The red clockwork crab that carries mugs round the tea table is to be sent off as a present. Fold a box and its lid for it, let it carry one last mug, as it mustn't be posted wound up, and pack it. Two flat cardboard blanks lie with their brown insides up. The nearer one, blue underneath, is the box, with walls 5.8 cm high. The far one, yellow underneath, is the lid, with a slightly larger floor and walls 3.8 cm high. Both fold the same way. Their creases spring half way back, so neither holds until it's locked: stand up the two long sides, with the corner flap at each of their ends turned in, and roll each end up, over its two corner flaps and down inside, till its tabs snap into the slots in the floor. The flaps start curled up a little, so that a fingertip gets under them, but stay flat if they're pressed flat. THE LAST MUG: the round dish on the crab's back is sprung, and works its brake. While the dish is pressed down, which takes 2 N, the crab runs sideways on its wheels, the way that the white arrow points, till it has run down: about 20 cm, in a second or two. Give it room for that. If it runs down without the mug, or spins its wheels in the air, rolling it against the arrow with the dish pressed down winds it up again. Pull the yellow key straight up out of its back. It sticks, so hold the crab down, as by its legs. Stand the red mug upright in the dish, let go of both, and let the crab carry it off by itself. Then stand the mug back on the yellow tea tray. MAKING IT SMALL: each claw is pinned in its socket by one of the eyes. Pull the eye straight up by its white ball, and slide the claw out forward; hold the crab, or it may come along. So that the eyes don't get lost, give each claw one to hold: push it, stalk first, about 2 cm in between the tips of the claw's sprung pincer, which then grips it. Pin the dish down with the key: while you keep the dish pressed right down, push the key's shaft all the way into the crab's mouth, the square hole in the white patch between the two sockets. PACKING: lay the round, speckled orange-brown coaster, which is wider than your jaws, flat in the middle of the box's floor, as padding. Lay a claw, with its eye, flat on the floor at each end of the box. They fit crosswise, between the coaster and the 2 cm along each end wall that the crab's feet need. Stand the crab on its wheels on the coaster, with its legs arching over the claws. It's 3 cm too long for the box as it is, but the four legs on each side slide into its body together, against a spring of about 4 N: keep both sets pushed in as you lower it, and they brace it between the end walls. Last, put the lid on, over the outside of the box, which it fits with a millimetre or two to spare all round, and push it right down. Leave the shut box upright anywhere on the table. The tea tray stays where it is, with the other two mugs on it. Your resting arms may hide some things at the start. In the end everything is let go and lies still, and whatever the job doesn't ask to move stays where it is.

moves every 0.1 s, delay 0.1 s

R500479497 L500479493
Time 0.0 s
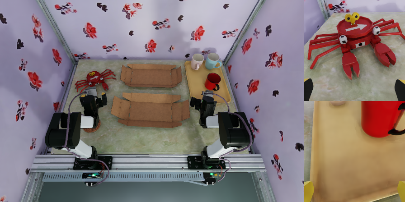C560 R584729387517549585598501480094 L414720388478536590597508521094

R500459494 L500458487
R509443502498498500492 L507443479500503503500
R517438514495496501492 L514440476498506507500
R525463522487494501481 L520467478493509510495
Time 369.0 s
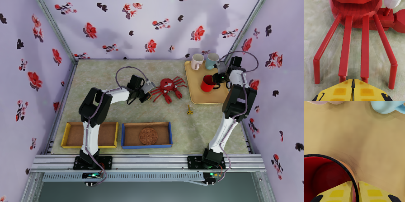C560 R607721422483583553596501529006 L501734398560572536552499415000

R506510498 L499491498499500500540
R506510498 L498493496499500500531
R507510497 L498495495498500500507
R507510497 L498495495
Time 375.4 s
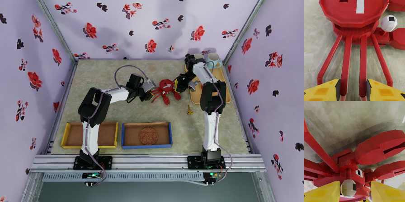C560 R541726405455589497493493400034 L503730399565567536547502412029

R492475499505500504500 L492514492494498504490
R492473499506500504500 L493514493494498504490
R493473498505500504500 L493514493494498504490
R494471498504500504500 L493514493494498504490
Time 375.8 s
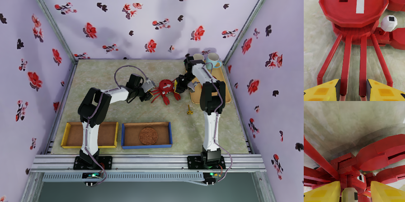C560 R541729405455589498493494400034 L503730399565567536547502412029

R495467499505500504500 L493514493494498504490
R495467499505500504500 L493514493494498504490
R495467499505500504500 L493514493494498504490
R495467499505500504500 L493514493494499504490
R495467499505500504500 L493514493494499504490
R495469499505500504500 L493514493494499504490
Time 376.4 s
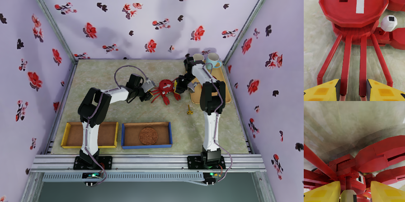C560 R541728405454589498493495400034 L503730399565567536547502412029

R496476498503500503500 L493514493494498504490
R497486497 L493514493494498504490
R498496497 L493514493494498504490
R499498497 L493514493494499504490
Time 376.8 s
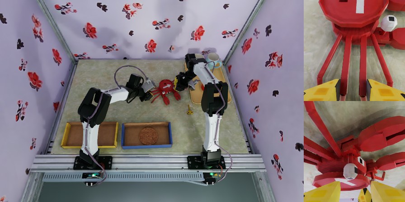C560 R540721405452588503493499400034 L503730399565567536547502412029

R499498497 L493514493494499504490
R499498497 L493514493494499504490
R499498497 L493514493494499504490
R499498497 L493514493494498504490
R499498497 L493513493494498504490
R500499498 L493514493494498504490
L493514493494498504490
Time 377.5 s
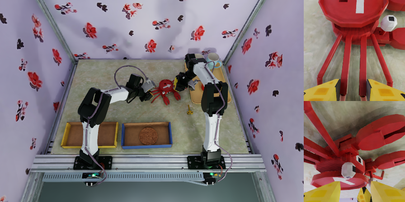C560 R539721405452588502493498400034 L503730399565567536547502412029

L493514493494498504490
R503502501499500500495 L493514493494498504490
R506505504499500500495 L493514493494498504490
R507505504 L493514493494498504490
R507510505 L493514493494498504490
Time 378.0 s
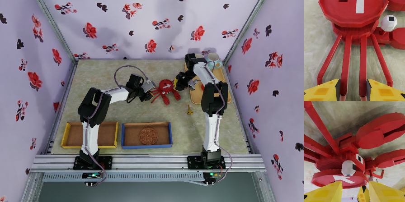C560 R539720405451587503493499400030 L503730399565567536547502412029

R507515503 L493514493494498504490
R508517504 L493514493494498504490
R507520504 L493514493494498504490
R505523503 L493513493494499504490
R503525503 L493514493494498504490
R504525503498500500495 L493514493494498504490
R504525503498500500495 L493514493494498504490
R504525503498500500490 L493513493494498504490
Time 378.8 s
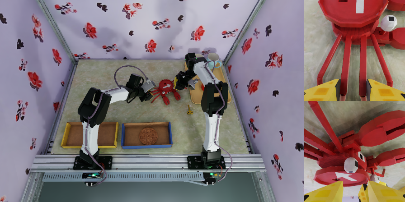C560 R539720405451587503493500400026 L503730399565567536547502412029

R504524504498500499490 L493514493494498504490
R504523504498500499490 L493514493494498504490
R504521503498500499491 L493513493494498504490
R504516502499500499493 L493514493494499504490
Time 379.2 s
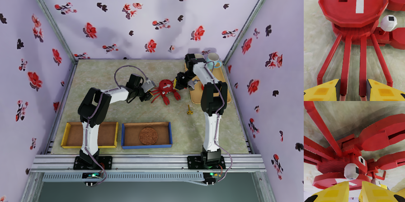C560 R539722406451587502493499400012 L503730399565567536547502412029

R504515502499500499495 L493514493494498504490
R504515502499500499495 L493513494494498504490
R504514502 L493514493494498504490
R504514502 L493514493494498504490
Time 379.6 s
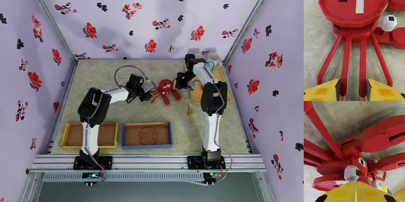C560 R539722406451587502493499400000 L503730399565567536547502412029

R504514502 L493513493494498504490
R504514502 L493513494494498504490
R504514502 L493514493494498504490
R504514502 L493514493494498504490
R505514502 L493514493494498504490
R504513501 L493514493494498504490
R504512501 L493513494494498504490
R504512501 L493514494494498504490
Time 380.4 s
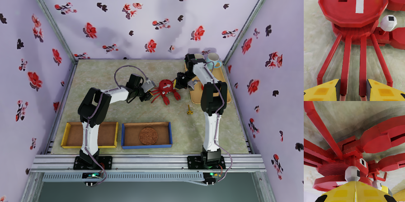C560 R539723406451587502493499400000 L503730399565567536547502412029

R504512501 L493514493494498504490
R504512501 L493513494494498504490
R504512501 L493514494494498504490
R504512500 L493513494494498504490
R504512500 L493514493494498504490
R504512499 L493514494494498504490
R504512499 L493514494494498504490
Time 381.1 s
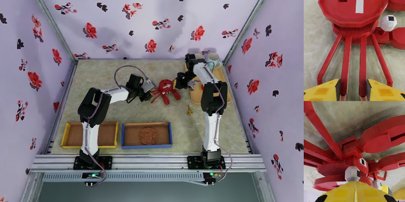C560 R539723406450586502493498400000 L503730399565567536547502412029

R504512499 L493514494494498504490
R504511499499499497500 L493513494494498504490
R504511499499499497500 L493513494494498504490
R504511499499499497500 L493513494494498504490
R504512499499500497530 L493513494494498504490
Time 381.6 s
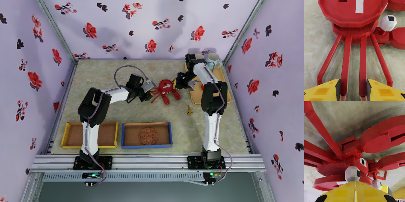C560 R539723406449586502493498400000 L503730399565567536547502412029

R504512499499500497530 L493514494494498504490
R504511500499500497520 L493514494494498504490
R503505500 L493514494494498504490
R502492503503499499500 L493513494494498504490
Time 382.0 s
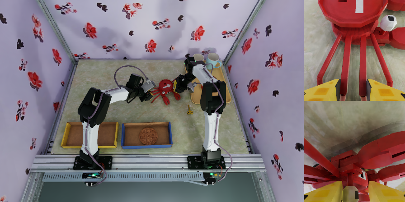C560 R540730405451587499493494400029 L503730399565567536547502412029

R501486503504499499500 L493513494494498504490
R503487504504500499500 L493513494494498504490
R505488505503500499500 L493514494494498504490
R505488505503500500500 L493513494494498504490
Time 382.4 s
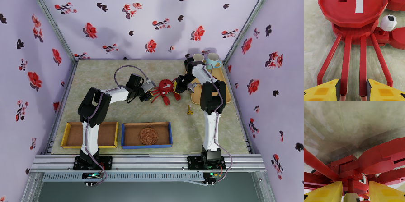C560 R540730405451587499493495400029 L503730399565567536547502412029

R504488504503500500500 L493513494494498504490
R503487504 L493514494494498504490
R503487504 L493514494494498504490
R503487504 L493514494494498504490
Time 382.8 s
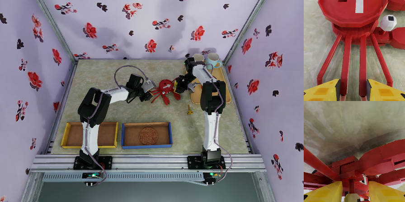C560 R540730406451587499494496400029 L503730399565567536547502412029

R503487504 L493513494494498504490
R503487504 L493514494494498504490
R503488504 L493514494494498504490
R501488503 L493514494494498504490
R499490500 L493514494494498504490
R497491499 L493514494494498504490
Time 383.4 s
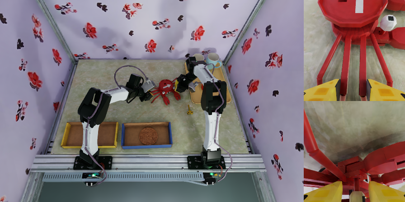C560 R542729407451587501492497400029 L503730399565567536547502412029

R497491499 L493513494494498504490
R497491499 L493513494494498504490
R497491499 L493514494494498504490
R497491499 L493513494494498504490
R497491499 L493513494494498504490
R497492498 L493514494494498504490
R497493497 L493514494494498504490
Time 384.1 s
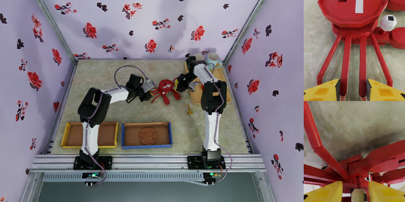C560 R542728408451587502492498400029 L503730399565567536547502412029

R497494497 L493513494494498504490
R497494496 L493513494494498504490
R497494497 L493513494494498504490
R497494497 L493513494494498504490
R497494497 L493513494494498504490
R497494497 L493514494494498504490
R497494496 L493514494494498504490
R498494497 L493513494494498504490
R498494497 L493513494494498504490
R499494497 L493514494494498504490
R498494497 L493514494494498504490
R499494498 L493513494494498504490
R499494497 L493514494494498504490
R499494497 L493514494494498504490
R498494497 L493513494494498504490
R498494497 L493513494494498504490
R498494497 L493513494494498504490
R499494498 L493513494494498504490
R499494498 L493513494494498504490
R499494498 L493514494494498504490
R499494498 L493514494494498504490
R499494499 L493513494494498504490
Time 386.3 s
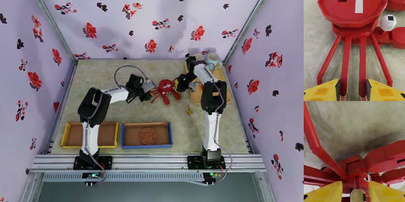C560 R542728407451587501492497400029 L502730399565567535546502411029

R497494498 L493513494494498504490
R495494497 L493514494494498504490
R495494497 L493513494494498504490
R495494497 L493513494494498504490
R496494497 L493513494494498504490
R496494497 L493513494494498504490
R495494497 L493514494494498504490
R495494497 L493513494494498504490
R496494497 L493514494494498504490
R495494497 L493513494494498504490
R495495497 L493513494494498504490
R495494497 L493514494494498504490
R495494497 L493513494494498504490
R495494497 L493514494494498504490
R495494497 L493514494494498504490
R495494497 L493513494494498504490
R496495498 L493513494494498504490
R498495498 L493514494494498504490
R500495499 L493513494494498504490
R501495499 L493514494494498504490
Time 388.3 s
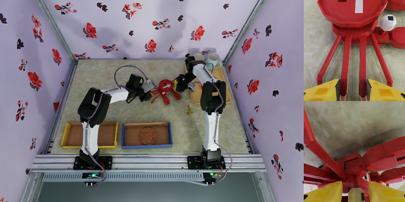C560 R541728407451587501494497400029 L502730399565567535546502411029

R501495499 L493514494494498504490
R501495499 L493514494494498504490
R501495499 L493513494494498504490
R501496499 L493513494494498504490
R501496499 L493514494494498504490
R501498499 L493513494494498504490
L493513494494498504490
L493513494494498504490
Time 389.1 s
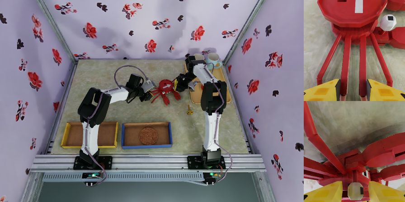C560 R541727407451587502494498400029 L502730399565567535546502411029

L493514494494498504490
L493513494494498504490
L493513494494498504490
L493513494494498504490
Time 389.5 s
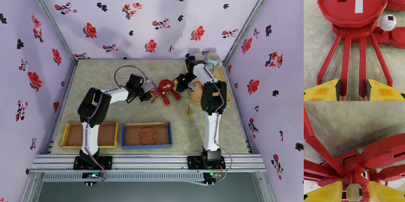C560 R541727406451587501494498400029 L502730398565567535546502411029

L493513494494498504490
L493514494494498504490
L493513494494498504490
L493513494494498504490
R500500501500500500495 L493513494494498504490
R500500501500500500495 L493513494494498504490
R500500501500500500490 L493513494494498504490
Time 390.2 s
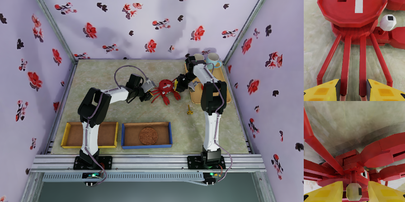C560 R541727406451587501493497400025 L502730398565567535546502411029

R500500501500500500490 L493513494494498504490
R500500501500500500490 L493513494494498504490
R500500501500500500491 L494514494494498504490
R500500501500500500492 L493514494494498504490
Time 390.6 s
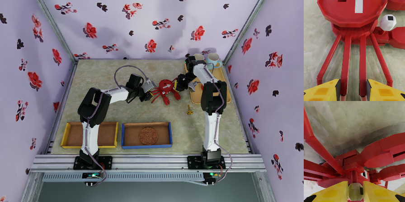C560 R541727406451587501493497400016 L502730398565567535546502411029

R500500501500500500495 L493513494494498504490
R500500501500500500495 L493513494494498504490
R500500501500500500505 L494514494494498504490
L493514494494498504490
